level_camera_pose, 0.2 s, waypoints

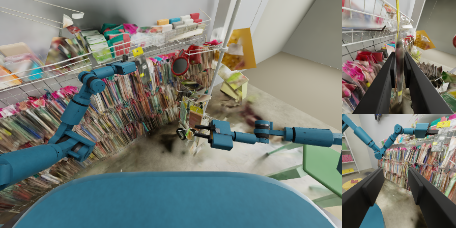R 128 499 312, -98 1 19, 19 1 98, 39. L -210 338 693, 55 17 81, 83 -19 -53, 10. Base. Camera 1268, 0 76 65, 100 0 0
R532625328402501519519501598039 L448585423555517581583481447010 B500500500

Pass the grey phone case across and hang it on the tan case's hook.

L447585423555517581583481447000
